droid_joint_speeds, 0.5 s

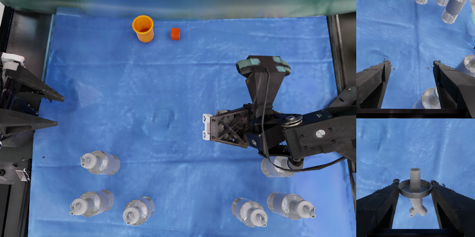R joints 12 2 22 -26 57 112, -21 -75 159, 32 32 -89, 11 -95 -29, 31. L joints -7 -68 60 1 34 -14, -27 235 273, -9 -88 -46, -98 0 19, 42. Camera -142 5 680, 24 4 -97, 1 -100 -4

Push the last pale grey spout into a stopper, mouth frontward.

[-0.14, -0.36, 0.30, 0.41, -0.44, 0.06, 1.00, 0.00, 0.00, 0.00, 0.00, 0.00, 0.00, 0.38]
